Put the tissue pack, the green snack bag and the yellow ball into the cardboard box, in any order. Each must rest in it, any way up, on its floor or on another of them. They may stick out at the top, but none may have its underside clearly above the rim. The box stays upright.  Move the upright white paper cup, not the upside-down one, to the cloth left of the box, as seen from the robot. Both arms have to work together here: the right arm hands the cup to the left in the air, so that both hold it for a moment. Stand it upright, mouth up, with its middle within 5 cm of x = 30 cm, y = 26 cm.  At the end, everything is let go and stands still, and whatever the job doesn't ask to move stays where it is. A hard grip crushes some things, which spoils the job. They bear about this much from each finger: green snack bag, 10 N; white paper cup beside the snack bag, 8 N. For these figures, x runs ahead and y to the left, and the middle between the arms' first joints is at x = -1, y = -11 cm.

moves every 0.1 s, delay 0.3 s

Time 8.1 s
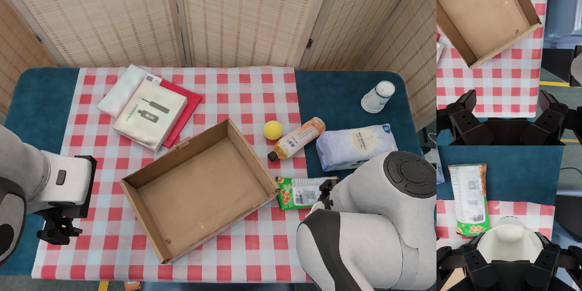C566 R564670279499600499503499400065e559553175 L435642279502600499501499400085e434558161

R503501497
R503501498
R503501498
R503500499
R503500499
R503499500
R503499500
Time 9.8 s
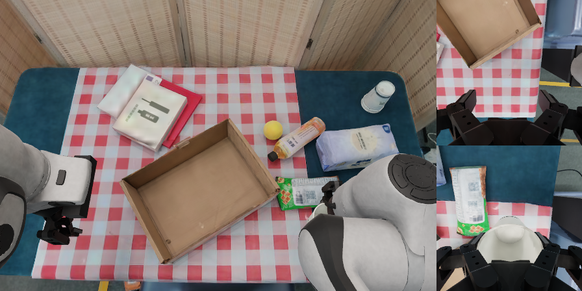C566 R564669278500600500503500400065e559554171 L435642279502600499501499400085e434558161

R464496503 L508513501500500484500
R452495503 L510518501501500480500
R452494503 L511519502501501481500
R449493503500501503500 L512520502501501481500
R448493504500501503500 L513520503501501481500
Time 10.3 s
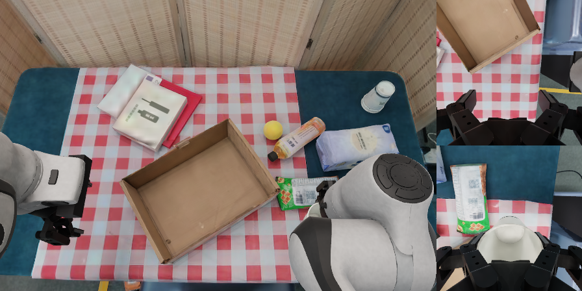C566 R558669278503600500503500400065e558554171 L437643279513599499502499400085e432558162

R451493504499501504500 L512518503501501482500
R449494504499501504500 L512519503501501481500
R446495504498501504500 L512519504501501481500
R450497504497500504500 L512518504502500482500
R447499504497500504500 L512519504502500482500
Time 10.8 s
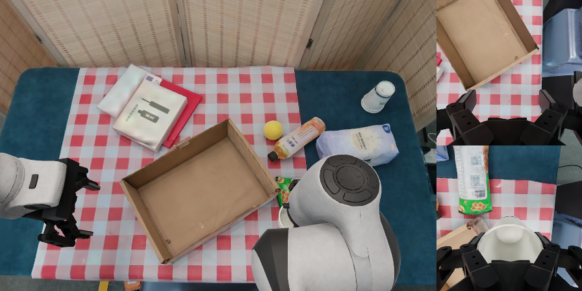C566 R544668278504600502503502400065e558554171 L439648279533594500502499400085e428557163

R445500504497500504500 L512520504502500481500
R448501505497501504500 L511518503501501483500
R445501505497501504500 L510519504501501482500
R443501506497501504500 L511520504501500482500
R447502506497501504500 L510519504501500483500
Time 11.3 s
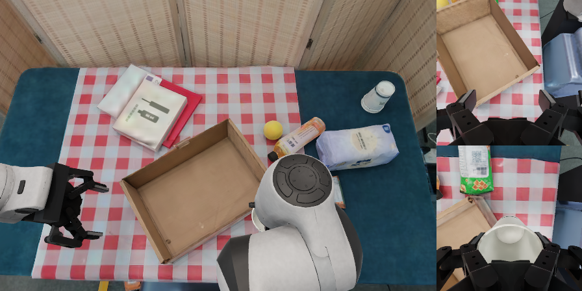C566 R528666279503600503504503400065e558553174 L443654279556583501503500400085e423556169

R444502506496500504500 L510519503501500482500
R443502506496501504500 L511519503501501481500
R446502506496501504500 L511516502501501483500
R443503505496501504500 L511516501500502482500
R441503505497501504500 L512514501500502481500
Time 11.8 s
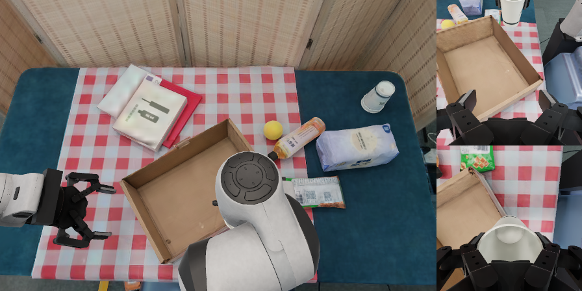C566 R514666280504600503503503400065e556552180 L446658280571570503504500400085e419554176

R445503505497500504500 L510512502500502482500
R444503504497500504500 L512516504500501485500
R443503504496500503500 L516519505500501487500
R448503504496501503500 L517519505500502489500
R446503505497500502500 L523521504500502493500
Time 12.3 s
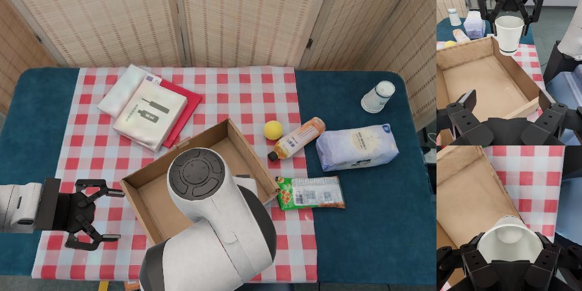C566 R496666281503600503503503400065e552550189 L451663279586550504504500400085e418552189

R448503505497500501500 L525521505500502496500
R450503504 L526519505
R461503504497500501500 L520515503
R467503503497500501500 L517513502
R471503503497500501500 L514512502
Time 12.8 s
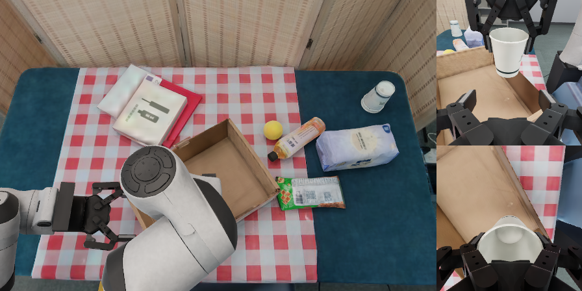C566 R480666281501600503503503400065e548550197 L459669280591542504504500400085e420551201

R473503502 L514511503
R474502501 L513511502
R476502501 L512511501
R478502501 L510511501
R480502501 L509511501
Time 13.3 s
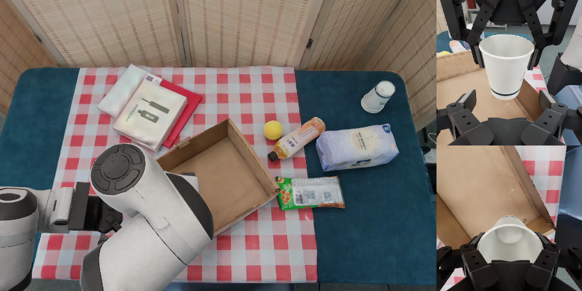C566 R472666281500600502502502400065e546551203 L464671281591541503503499400085e423551206

R481502500 L509511501
R482502500497500500500 L509511500
R484502500497500500500 L508511500
R487502500497499499500 L506510499
R490502500497499499500 L504509499
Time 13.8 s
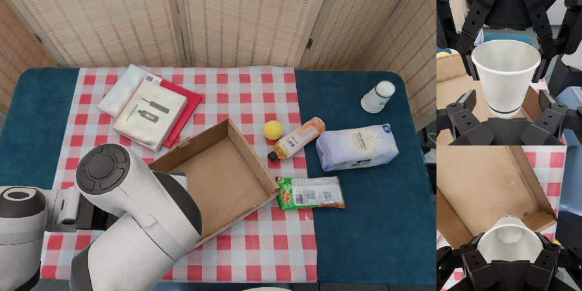C566 R467666282500600502502502400065e545551206 L467672281591541503503499400085e424551208

R491502499497500499500 L503508499
R492502499497500499500 L503507500
R493502499497500499500 L503507500
R494501499 L502506499
R496501500 L502505499
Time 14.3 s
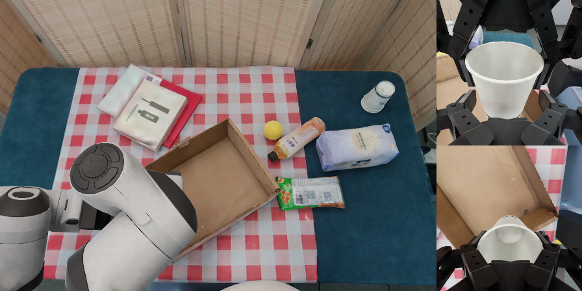C566 R466666282500600502502502400065e544552207 L467673281591541502503499400085e425551209

L501503499
hold
hold
hold
hold
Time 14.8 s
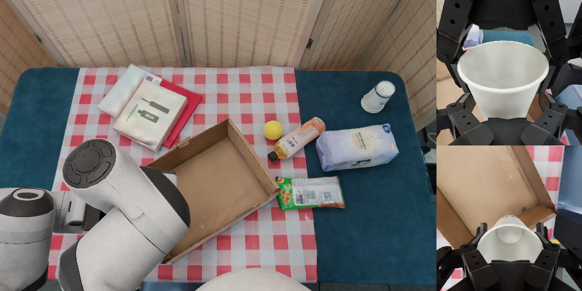C566 R464667282500600500503500400065e543552210 L468675281591542503503500400085e426551210

hold
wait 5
L499499503500500500469
L499499505500500500469
L499499505500500500474
L499499505500500500483
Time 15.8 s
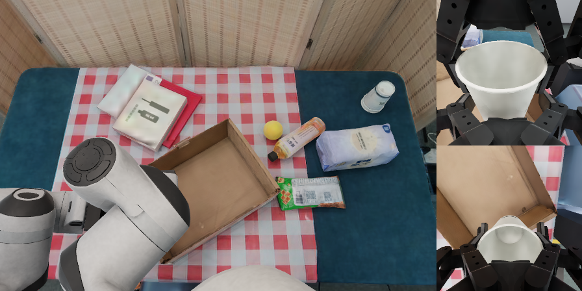C566 R464667282501600499503499400065e543552210 L468675281591542503503500400083e426551210

L499499504500500500492
L500500502
L500500502
hold
hold
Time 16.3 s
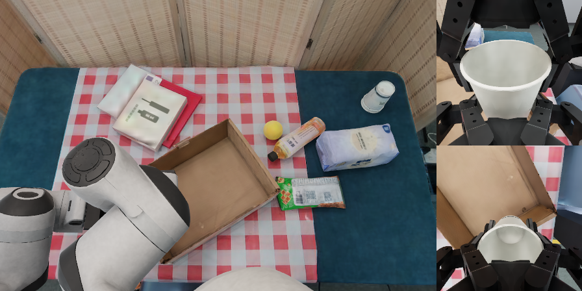C566 R464666282501600500503500400065e543552210 L468674282591542503503501400055e426551210

hold
hold
hold
hold
hold
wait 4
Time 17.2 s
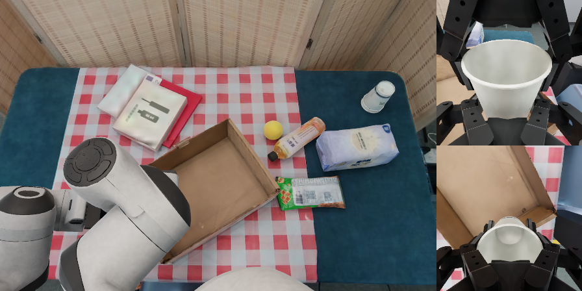C566 R464667282501600500502500400065e544552210 L468675282591542503503500400055e426551211

R499500500500500501520
R499500500500500501520
R499500500500500501516
R498500500500500501508
R498500500 L500500497
R498499500 L500500497
L500500497
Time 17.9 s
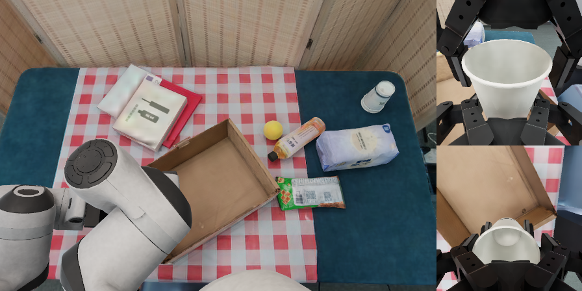C566 R465667282501600500502500400085e544552209 L468674283591542503503501400055e426551211

L500500497
L500500497
L500500498
L500500498
L500500498
L500500498
R505490500
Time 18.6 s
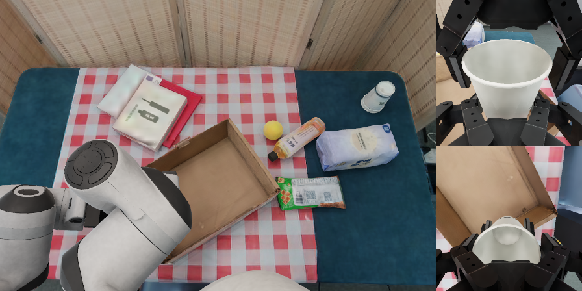C566 R464667282500600500502500400085e544552209 L468674283591542503503500400055e426551211

R510480500
R518469501
R526462500
R537464502 L490499498
R545469504 L480499496
